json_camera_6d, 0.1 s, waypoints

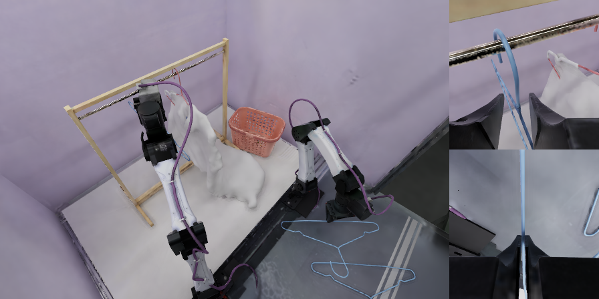R 445 294 912, 24 71 66, 0 68 -74, 3. L -265 -153 765, -37 -73 57, 93 -26 27, 31. Camera 990, 0 -64 -77
{"right": {"position": [0.445, 0.294, 0.912], "rotation": [0.971, -0.174, -0.165, -0.003, 0.678, -0.735], "gripper": 0.003}, "left": {"position": [-0.265, -0.153, 0.765], "rotation": [0.053, -0.632, -0.773, 0.926, -0.258, 0.274], "gripper": 0.031}}

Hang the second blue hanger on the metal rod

{"right": {"position": [0.367, 0.341, 0.898], "rotation": [0.960, 0.002, -0.281, -0.255, 0.428, -0.867], "gripper": 0.000}, "left": {"position": [-0.235, -0.119, 0.712], "rotation": [0.043, -0.644, -0.763, 0.925, -0.263, 0.274], "gripper": 0.031}}
